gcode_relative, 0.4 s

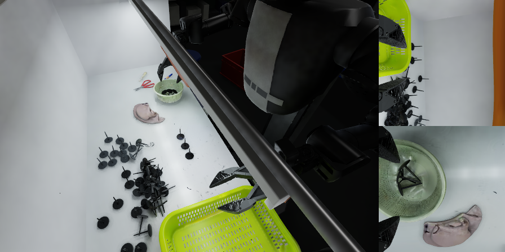R 252 -480 99, 33 4 -94, 94 -9 33, 92. L 382 228 207, 95 -16 -27, -17 -99 -1, 56. Camera 531 371 700, -29 -61 -74, -90 43 0

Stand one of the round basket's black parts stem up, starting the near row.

T1 G91 G1 X3.2 Y-3.5 Z-11.1 A-2.0 B1.6 C0.4 S52.8
T2 G91 G1 X0.0 Y0.0 Z0.0 A0.0 B0.0 C0.0 S55.8
